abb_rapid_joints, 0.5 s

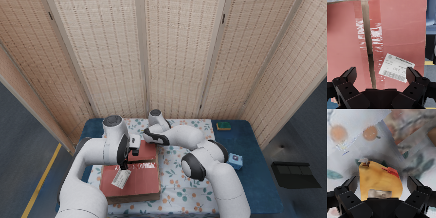R joints 22 56 11 -75 -9 134 114, 647 140 22, 3 7 -100, -83 56 1, 85. L joints 0 -40 0 -153 -1 113 44, 337 249 316, 1 -2 -100, -100 -3 -1, 85. Camera -50 63 1132, 68 0 -74, 2 -100 1
T_ROB_R: MoveAbsJ [22.2,56.1,11.2,-75.1,-9.4,133.9,113.9], vmax, fine, tool0;
T_ROB_R: g_MoveTo 84.9;
T_ROB_L: MoveAbsJ [0.4,-40.0,-0.1,-152.9,-1.1,113.4,44.3], vmax, fine, tool0;
T_ROB_L: g_MoveTo 84.9;

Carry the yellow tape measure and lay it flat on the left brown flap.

T_ROB_R: MoveAbsJ [22.7,57.7,10.9,-72.9,-9.7,134.1,113.2], vmax, fine, tool0;
T_ROB_R: g_MoveTo 50.0;
